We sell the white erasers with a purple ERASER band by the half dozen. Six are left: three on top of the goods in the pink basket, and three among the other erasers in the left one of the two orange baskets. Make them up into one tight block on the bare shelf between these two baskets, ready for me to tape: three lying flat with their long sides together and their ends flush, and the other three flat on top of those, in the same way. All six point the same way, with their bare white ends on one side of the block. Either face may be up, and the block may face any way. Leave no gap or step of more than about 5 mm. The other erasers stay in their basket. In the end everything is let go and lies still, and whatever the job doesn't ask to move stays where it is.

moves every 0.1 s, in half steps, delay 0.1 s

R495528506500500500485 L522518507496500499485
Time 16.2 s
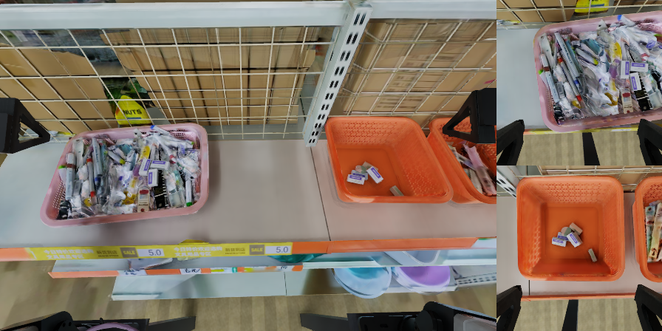C558 R588572312500589545600500500086 L411571306503589545600498499086

R490556513500500500485 L545536516493498500485
R489564514500500500492 L551544518490498500492
R486562519 L552546521490492500500
R487554525510500497500 L547548524492488501500
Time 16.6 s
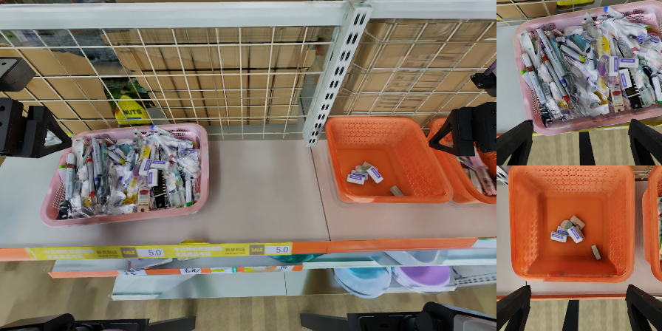C558 R586585313499591540600501501075 L421577308505592539600497495075

R485562527510500497500 L551552525490488503500
R491540523510500497500 L535538521493488502500
R493540527510502497500 L533538522493488502500
R491546528511502498500 L538542523493486502500
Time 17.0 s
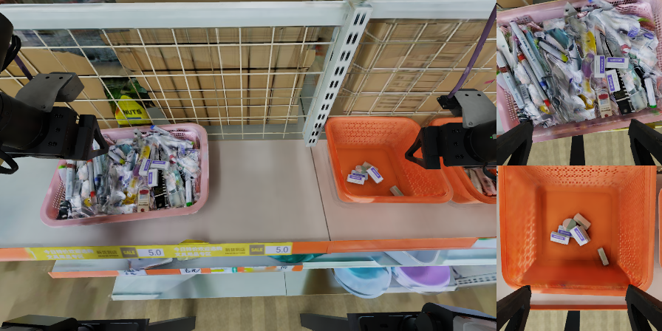C558 R584594315499591541600500502075 L429584311504594535600497496075

R485568527508502499500 L552554524489488502500
R490548520506502499500 L539544519492490501500
R492546524508502499500 L531546518492488501500
R494548528508502499500 L528548516493490502500
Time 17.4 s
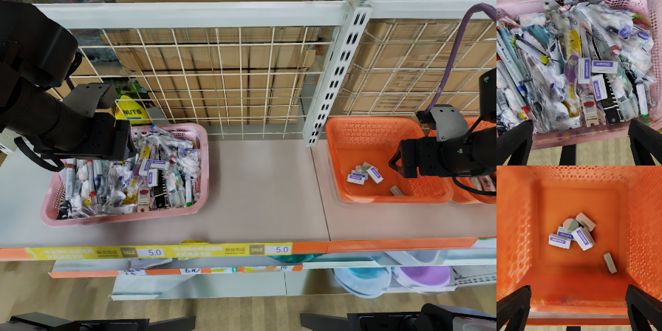C558 R583604317499590543600500502075 L437592314503595530600497498075

R492562521 L531552515493490502500
R493554517 L529550511493492502500
R497538518 L514542511496492502500
R498530516507500498500 L504534508498492503500
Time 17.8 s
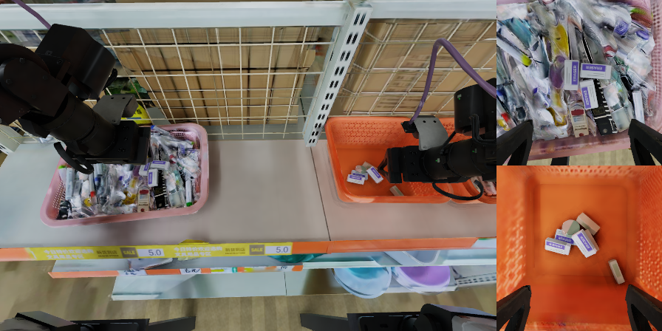C558 R582612318499591542600500502075 L442599315503596526600497499075

R498528513 L499532504498494503500
R497526508 L499530502498496503500
R498522506 L499528502
R496520505 L499526502496496502500
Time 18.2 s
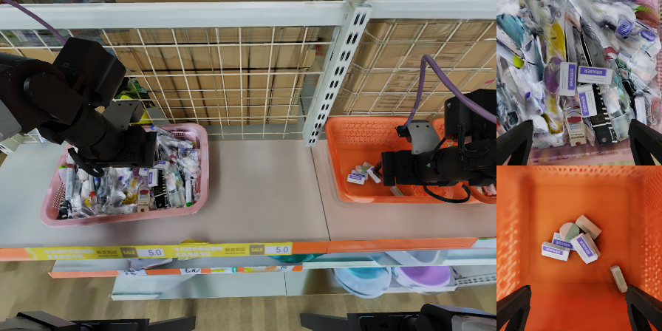C558 R582616319500590544600499502075 L442603316503597526600497501075

R498522503 L499524502495496504500
R496524502 L500524500495496504500
R497520500 L500522497495498504500
R497514500 L498518496
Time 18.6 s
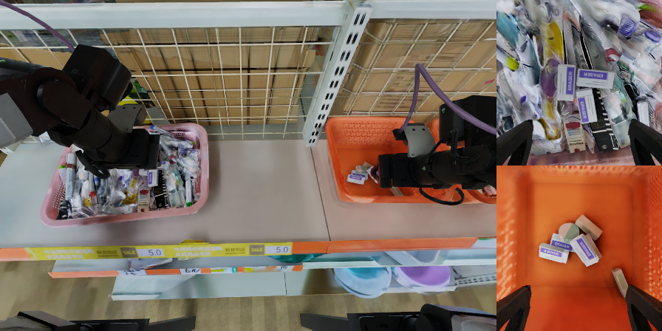C558 R582619320500590544600499502075 L442606316502597525600497501075

R499508502 L497512498
R497506500 L495510496
R498508499 L496508495
R497508498 L495508494
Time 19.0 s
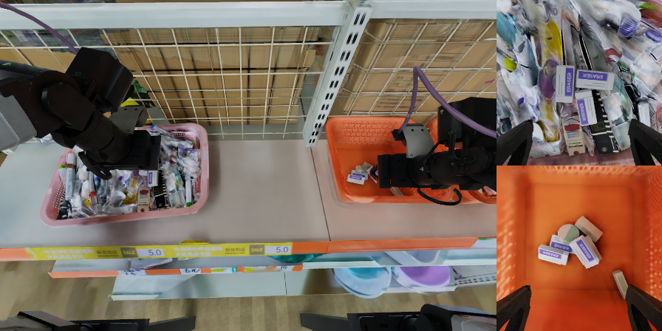C558 R582619320500589545600499502075 L443606317503597525600497501075

R497508498 L495508494
R498508496 L495508494
R498508496 L495508494
R498508496 L495508494
R498508496 L496508495
R498508496 L496506495
R497506498 L496504495
R498504499 L498502496
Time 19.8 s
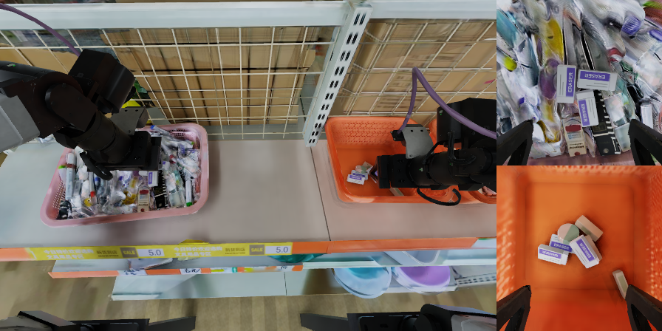C558 R582620320500590544600499502075 L442607317502597525600498502075

L499502494
L499502494
L499502494
L499502494
L499502494
L498502496
L498502496
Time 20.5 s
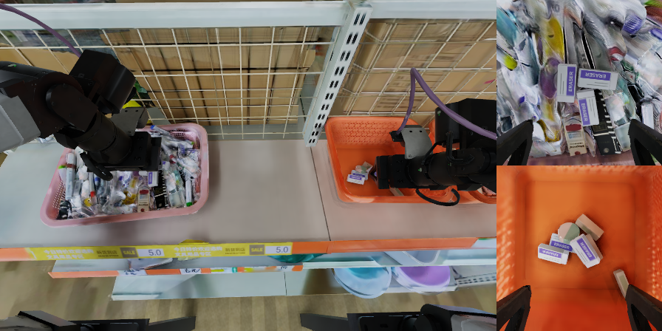C558 R582620320500590544600499502075 L442607316501597524600499502075

hold
hold
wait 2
R500504503495514506483
R502510507492528514483
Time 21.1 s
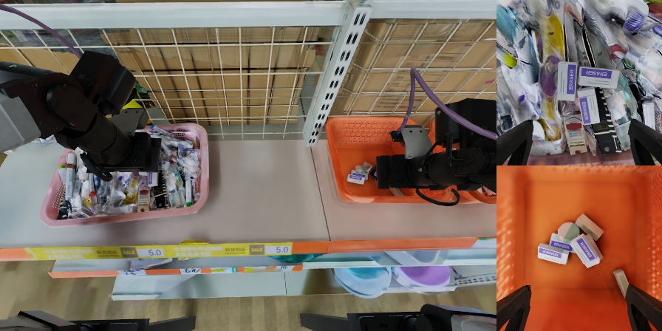C558 R582620320500590544600500501067 L442607316501597523600499502075

R503512512489540519491 L501502498494496498463
R507504518489546522500 L504506498487492498463
R508496523492550521500 L506508499482488497481
R509496522493554522500 L510500503482486494500
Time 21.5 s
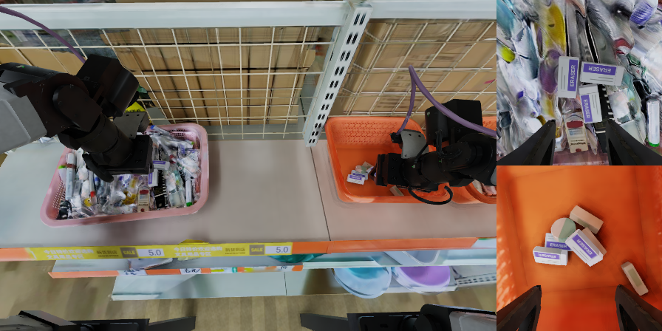C558 R582624321499593537598508481058 L442610315499599517600500505039

R509500519492554521500 L512494501483486493500
R508502516489556522500 L511494498483484493500
R508502516490556520500 L511498496480484493500
R510502517489556519500 L509500494480484493500
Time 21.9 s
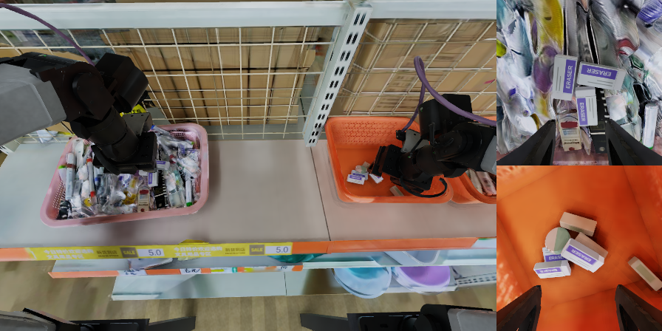C558 R582627323499595531589516457058 L443611315499600508599500511039

R508504513490554517500 L508498496482486494500
R508504513488554516500 L508498496485488494500
R507500508492542511500 L507494498489490494500
R508500506492542511500 L507498498494492495500
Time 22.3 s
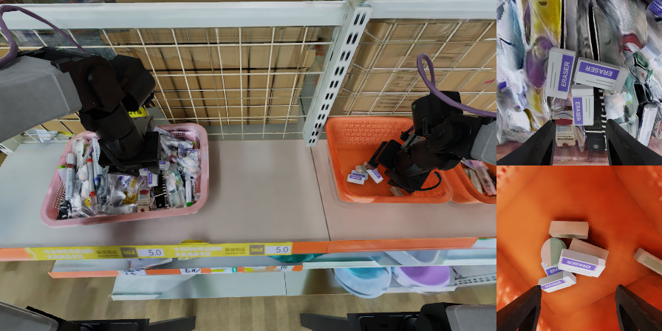C558 R583629325498597526573519434058 L444613315500600499599500517039

R506502505492542511500 L507500498498494496500
R508502506491538508500 L508500499
R506498505494526505500 L508500499
R508492503498516503500 L507500500
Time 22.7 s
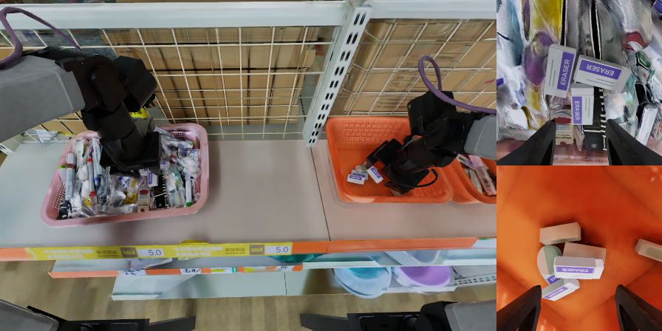C558 R583631325497597523561519423058 L444613315500600499598500519039

R508490503500508500500 L506500499
R509490504 L506500499
R508490503 L506500499
R508490503 L504500501
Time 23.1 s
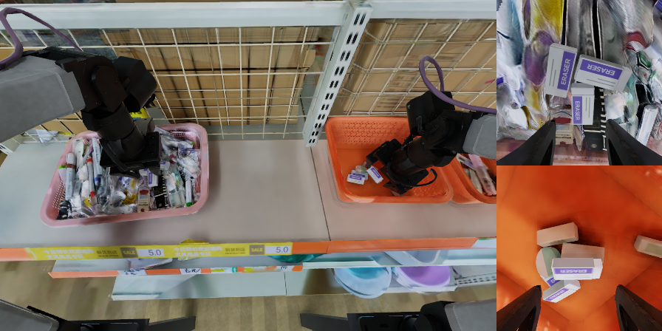C558 R583631325497597522559520422058 L444613314500600499598500519039

R508490503 L506500502
R508490503 L506500502
R509490504 L504500501
R506490505 L504500501
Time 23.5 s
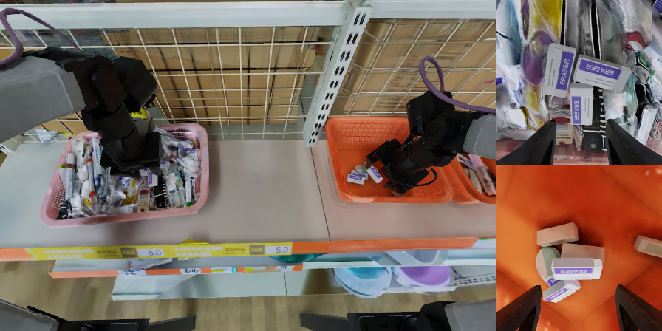C558 R583631325497597522559520422058 L444613314500600499598500519039

R505490504 L504500501
R504492501 L506498499
R504494501 L504500501
R503494502 L504500501
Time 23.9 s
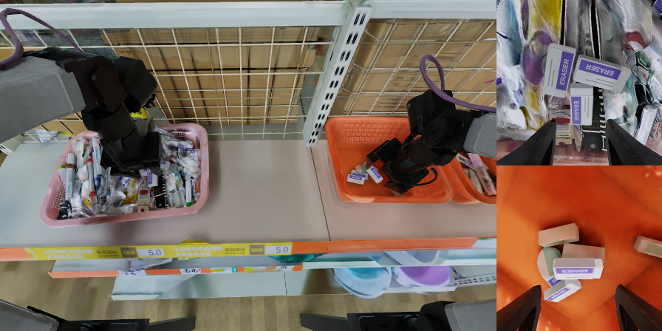C558 R583631325497597522559520422058 L445613314500600499598500519039

R505492504
R505492504 L504498501
R505494504 L504498501
R505494504
R503494502
R503494502
R503494502
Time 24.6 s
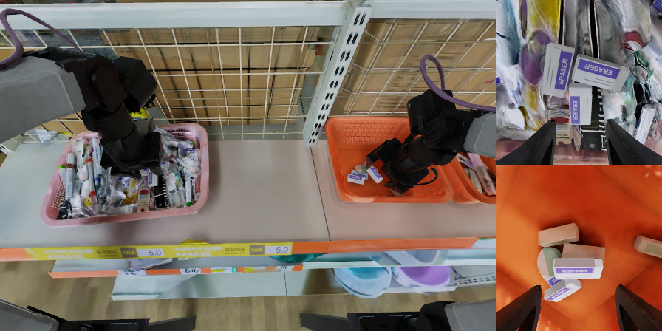C558 R583631325497597522559520422058 L445613314501600499598499519039

R505494504
R505494504
R503494502
R504494501
R504496501
R504496501 L500510500
R503496502 L501518498
R504496501 L501524498
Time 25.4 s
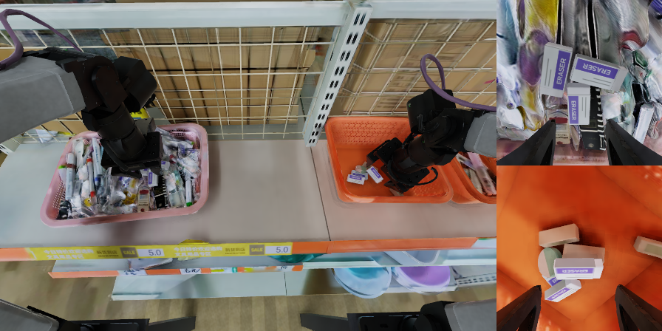C558 R583631325498597522559520421058 L445613315502600499598499519039

R503494502 L501526496
R503494502 L500524497
R503494502 L500522497
R503496502 L500522497
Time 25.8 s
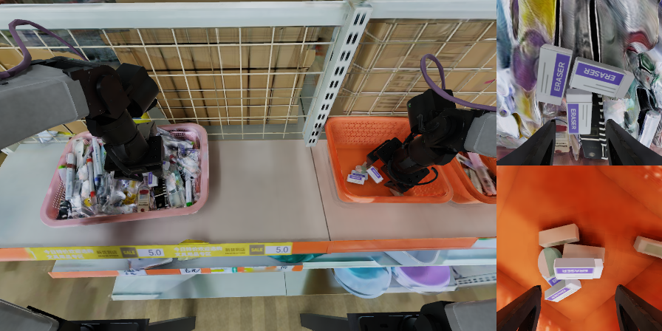C558 R583630325498597522559519421058 L445617314502600499598499519039

R503496502 L501522498
R503496502 L501518498
R503496502 L500514497
R503496502 L500512497
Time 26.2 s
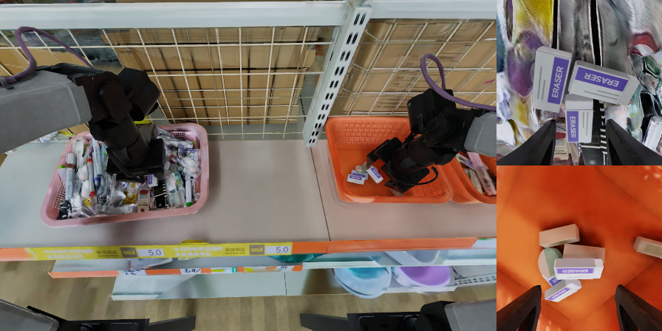C558 R583630325498597522559519421058 L445618315502600500598498520039

R503496500 L500510497
R503498500 L499510494
L499510494
L499510494
L499510494
L499510494
L499510494
L499508494
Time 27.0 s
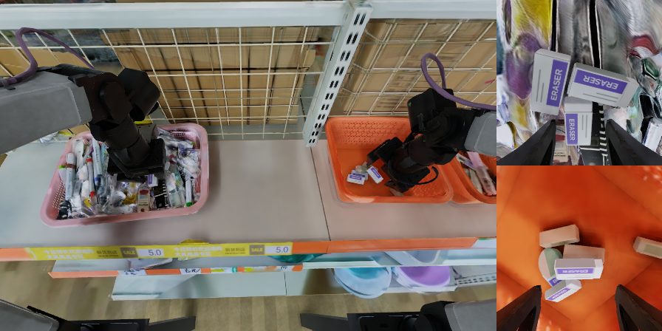C558 R583630325498597522559519421058 L445619314502600500598498520039

L500506497
hold
hold
hold
L500500497500500500473
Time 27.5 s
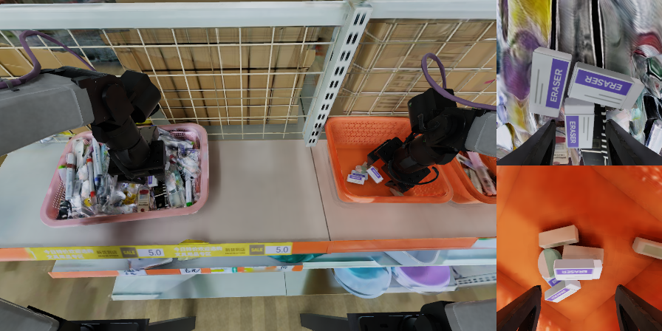C558 R583630325498597522559519421058 L445619314502600499598499520039

L500500497500500500473
L501500498500500500486
L500500497500500500494
L500500497500500500494
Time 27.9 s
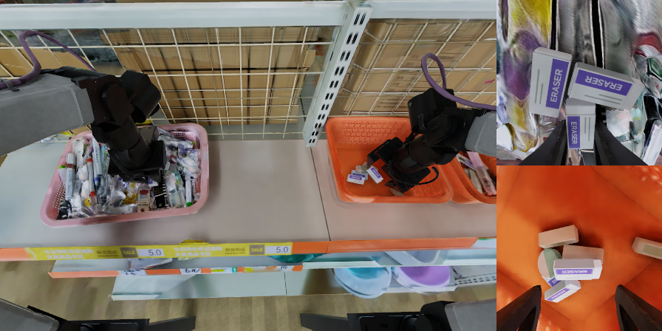C558 R583630325498597522559519421058 L445619314502600499598499520019

L501500498500500500494
L500478497507500498504
L500456497512500497500
L507434498512512497500
L514414498511522498500
L534418501507538500500
L550428502504548501500
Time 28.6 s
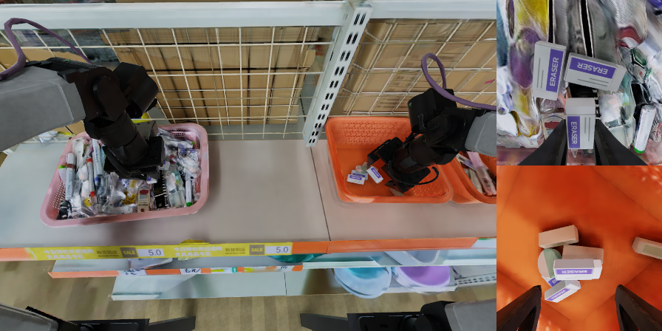C558 R583630325498597522559519421058 L449610315503600504599496509019

L560450497502554501500
L564470495498556503500
L564486495496556505500
L566488499496556505500
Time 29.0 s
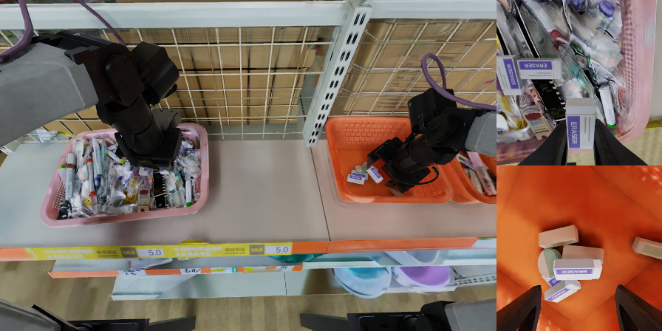C558 R583630325498597522559519421058 L461607315503600502598497482019

L566488502499556504500
L566486504500556503500
L566490504500556503500
L566494504500556503500
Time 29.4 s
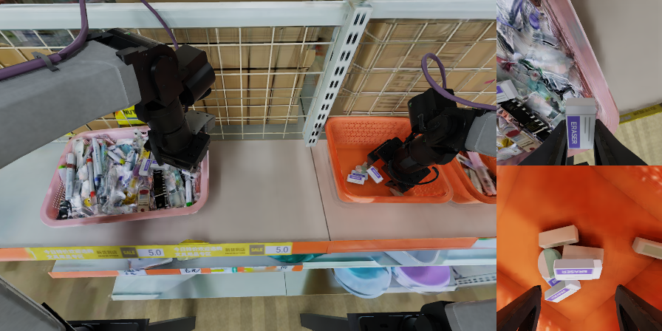C558 R583630325498597522559519421058 L471607315503600501591498459019

L564500505500556503500
L564504505500556503500
L564508505500556503500
L562510506500556503500
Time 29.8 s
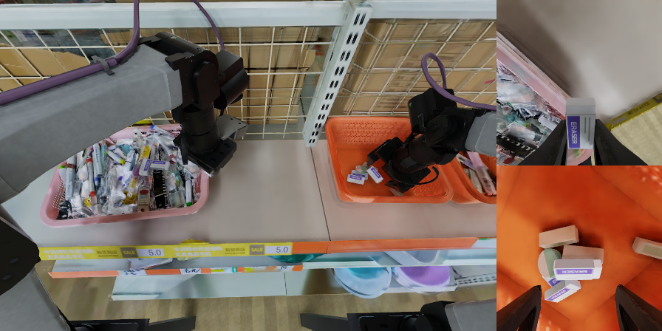C558 R583630325498597522559519421058 L483610315502600500577498437019

L561516505500558503500
L560520507500558503500
L555526506500558503500
L555530506502558501500
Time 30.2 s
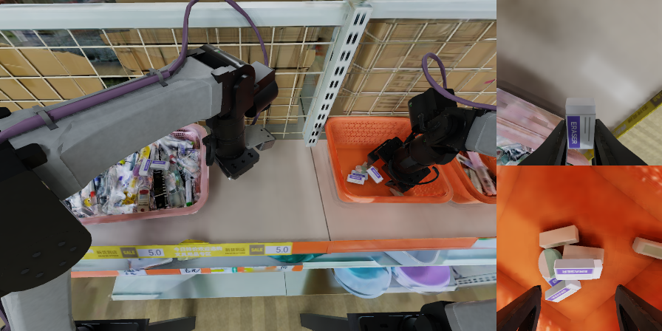C558 R583630325498597522559519421058 L493615316501600498557498418019

L552532506502558501500
L556534512503558500500
L558536516504560498500
L555540516504560495500
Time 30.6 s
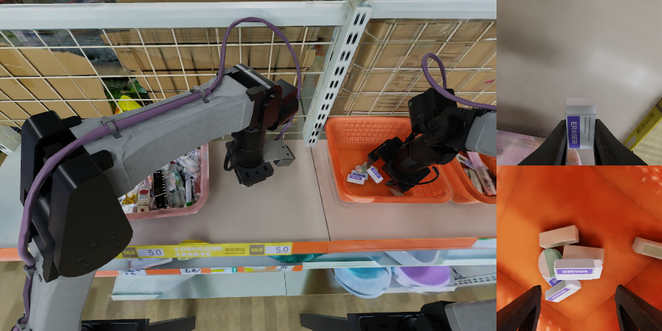C558 R583630325498597522559519421058 L502624315498600496530497405019

L547542514502558497500
L539538514504552495500
L534530515504544495500
L528522513505534496500
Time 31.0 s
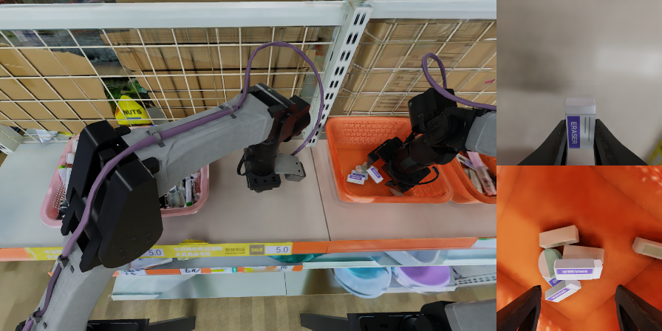C558 R583630325498597522559519421058 L507631315497600495510496401019

L522518514505526496500
L518514513505520496500
L515512513504516495500
L512512511504514495500
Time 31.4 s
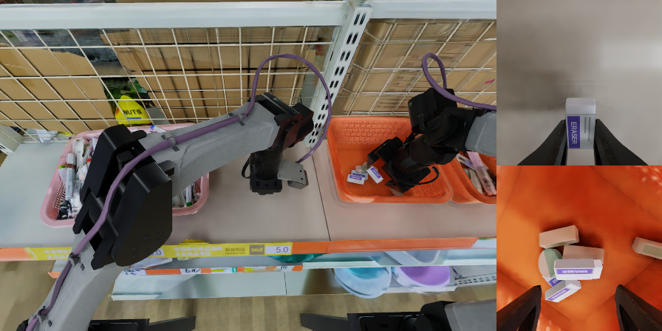C558 R583630325498597522559519421058 L509635316498600496500496400019

L511514508502514497500
L508518506501512498500
L506518502500512500500
L504514501500508500500
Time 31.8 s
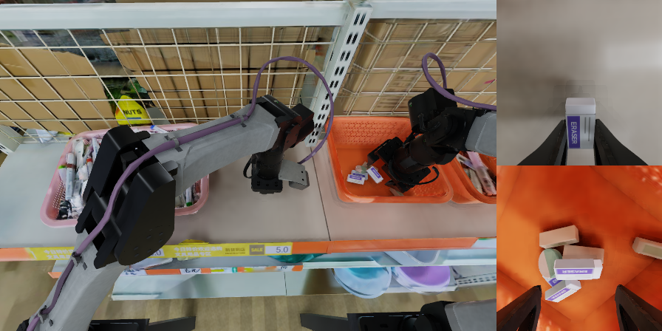C558 R583630325498597523559519421058 L510636317499600497496497400019

L503508500500508500500
L502506501
L500506500
L500504500
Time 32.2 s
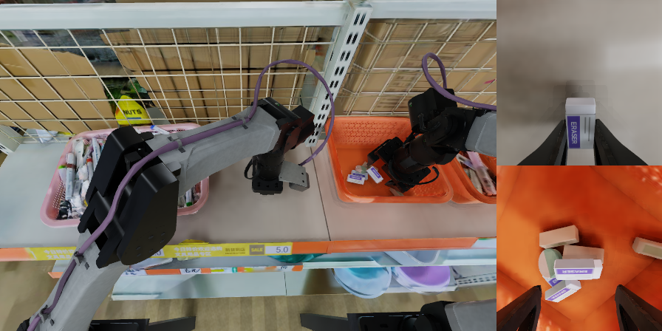C558 R583630325498597523559519421058 L510637317499600498495498400019

L500504500
hold
hold
hold
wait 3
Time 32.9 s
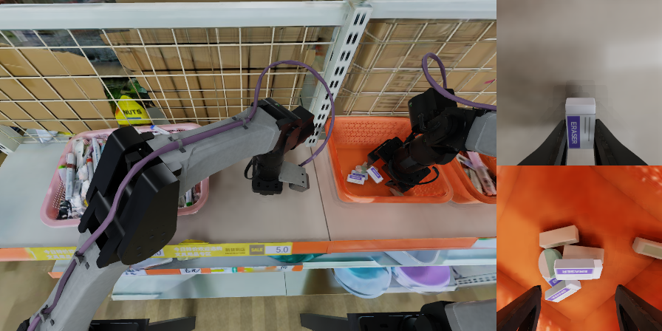C558 R583630325498597523559519421058 L510637317499600497493497400019

hold
hold
hold
R499512504502500501500
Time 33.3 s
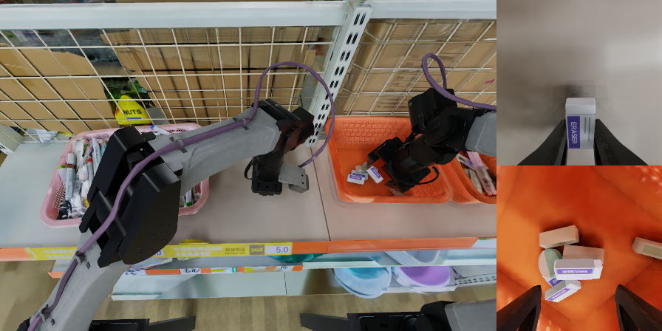C558 R583630326498597523559520421058 L510638317498600497493497400019

R498524509505500504500
R497532510506500505500
R496540505504500505500
R494540498 L502504501
R492536494 L502510501
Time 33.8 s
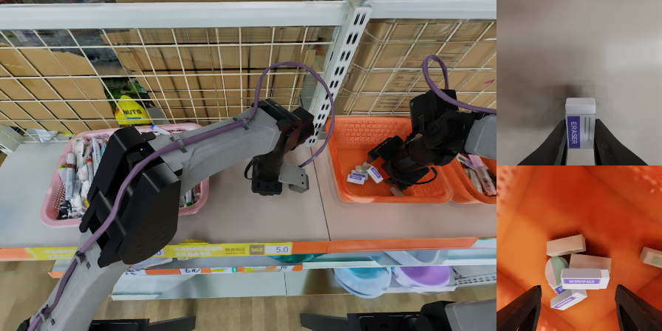C558 R584631328498596528558524422058 L510638317498600497493497400019

R493536492495500504500 L502516501
R491536488494500505500 L500522503
R491538486492500504500 L499524502500502500500
R491536486492500504500 L497522498
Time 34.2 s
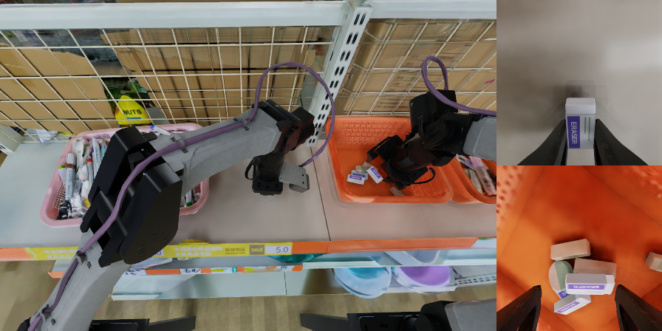C558 R584631329498595530558525423058 L511639318499600498492498400019

R492536484492500504500 L495518496
R492536484492500504500 L495514496
R492534484489500504500 L495512496
R492534484489500504500 L494512495
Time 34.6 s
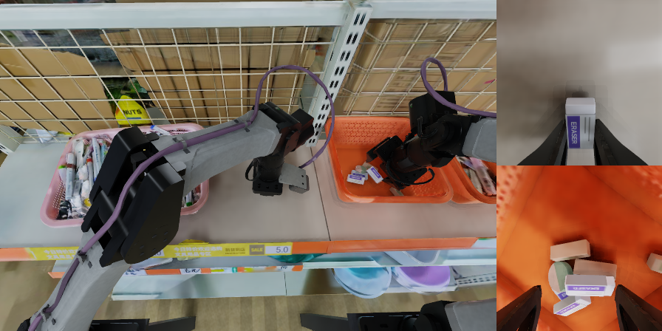C558 R584632329498595530558525423058 L511640317499600498492498400019

R491532486492500504500 L495508496
R491530486492500504500 L498504499
R491530486492500504500
R492530484492498504500
R492530484492498504500
R491530486492498504500
R491530486492500504500
R491530486492500504500
R492530484492500504500
R492530484492498504500
R492530484492498504500
R496510492492498504500 L500502500500500500518
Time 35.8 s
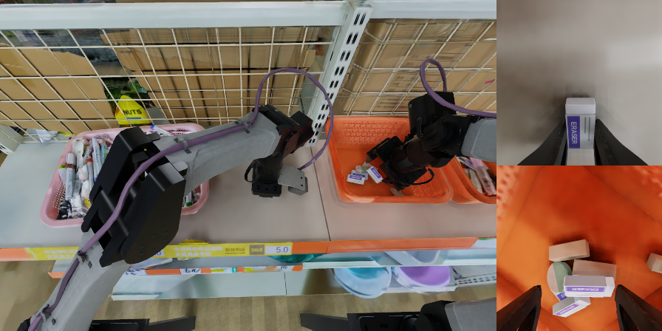C558 R584632329498596530558525422058 L510641317499600498492498400019

R500490500492500504500 L498502499500500500518
R500490500492500504500 L502472504504500495512
R497494500495498504500 L505442506509500492500
R494510491492498504500 L507436508510500490500
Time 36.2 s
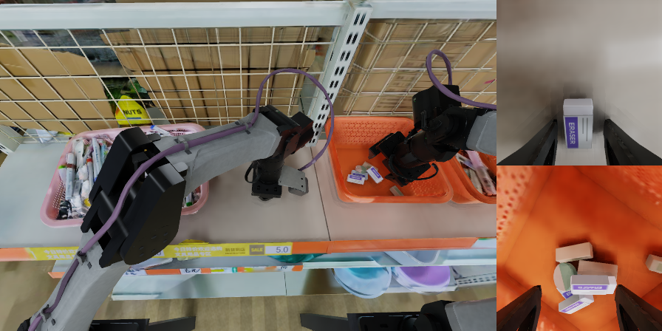C558 R585628331498595530557525422058 L511641317499600498491498400036

R493516480490496503500 L500408507509500492500
R493516480492496504500 L492382511509498492500
R494516481495496504500 L490384510506498492500
R494514478495496504500 L469382512506498492524
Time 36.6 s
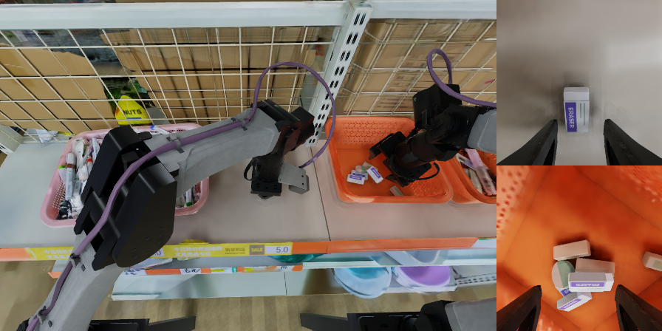C558 R585629330498596528557524422058 L510634317500600499491499400036

R493514475495498504500 L446386512505498494524
R493512472495498504500 L431390509502498497512
R492514477495498504500 L421398506
R491514478495496504500 L417408501
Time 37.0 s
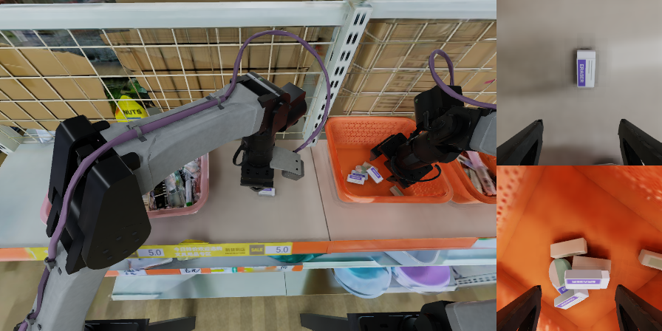C558 R585629328498596528557524422058 L503622320502600501492501400059

R491516481495496504500 L417418498500500500500
R491516481495496504500 L416422500
R493516482495498504500 L413424500501500498500
R492514484495498504500 L411428499
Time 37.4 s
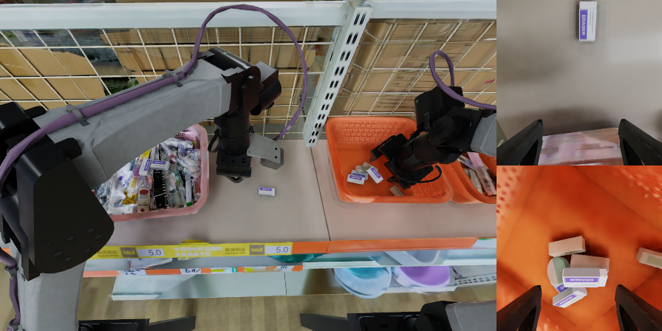C558 R585629328498596528557524422058 L490615321501600499493499400059

R492514484495498504500 L408434499501500498500
R492514484495498504500 L408440499
R492514484495498504500 L411446496498502499500
R492514484495498504500 L409452495
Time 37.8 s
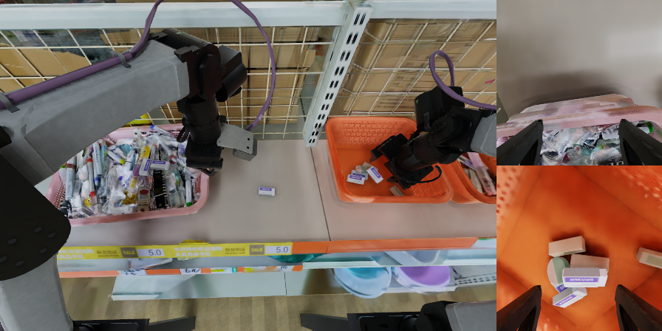C558 R585629328498596527557524422058 L476610322500600499494499400059

R493514485 L408456494
R494508491 L409460492501502498500
R498504496 L411460496
L412462497
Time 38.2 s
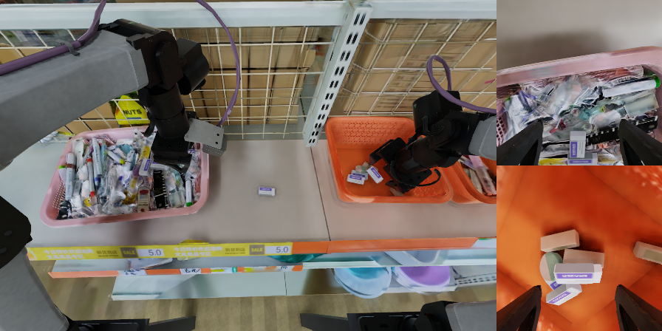C558 R584630326497597526557523421058 L461609322499600496495496400059

L414466499504502498500
L417472501
L426478503505504496500
L434482501504504498500
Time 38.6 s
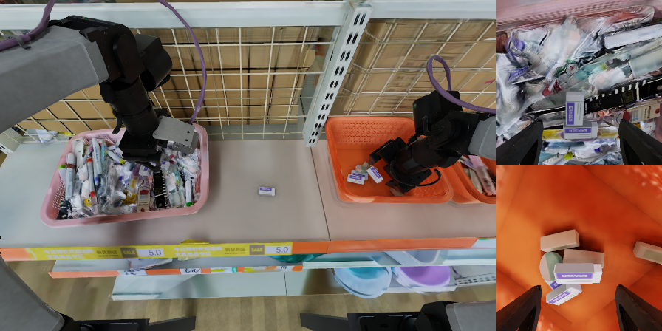C558 R584630326497597525558523421058 L446609322499600494496494400059

L449480502507504498500
L466486502507504498500
L478490499508504499500
L484492501510502497500
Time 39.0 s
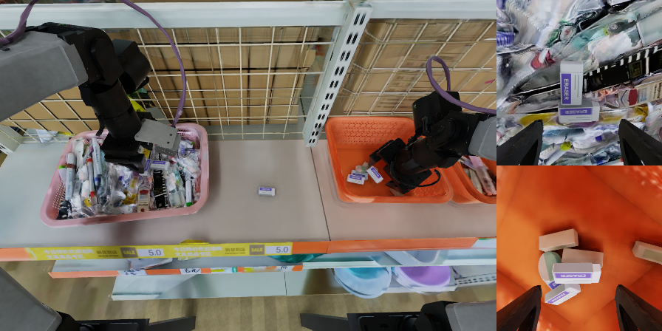C558 R584631326497597525558523422058 L441611322499600493495493400059

L486490502510500497500
L485486507510498497500
L487484508510498497500
L489484504510498497500
